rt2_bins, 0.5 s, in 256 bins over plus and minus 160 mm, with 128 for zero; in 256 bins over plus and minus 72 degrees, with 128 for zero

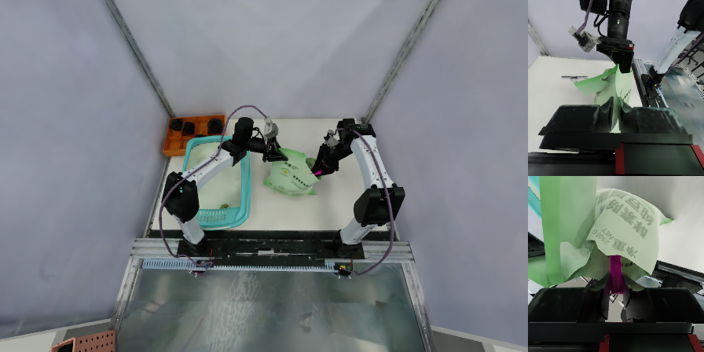R 265 -186 233, 2 58 -82, -19 -80 -57, 20. L 312 -66 280, -12 -98 -13, -98 10 16, 10. Camera -162 -7 970, 49 3 -87, 2 -100 -3

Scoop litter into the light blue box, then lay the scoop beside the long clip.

0 132 129 127 133 154 94 255 128 128 128 128 128 128 254
